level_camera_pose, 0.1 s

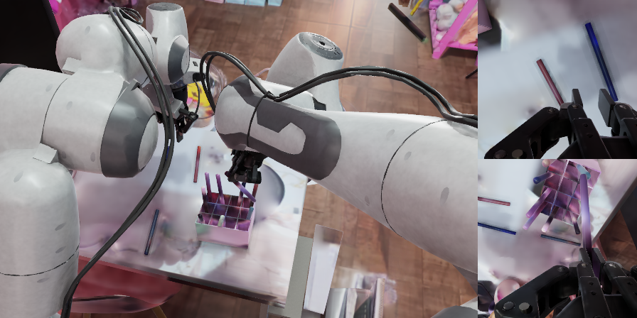R -9 696 507, -36 93 2, 12 7 -99, 9. L -165 844 742, -4 99 -16, -87 5 49, 24. Camera 969, 0 79 62, 100 0 0
R498674377464593502512507401009 L459711436496599484413505549024

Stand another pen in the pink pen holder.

R495671379453588508501510400000 L454718442491596472407502536023
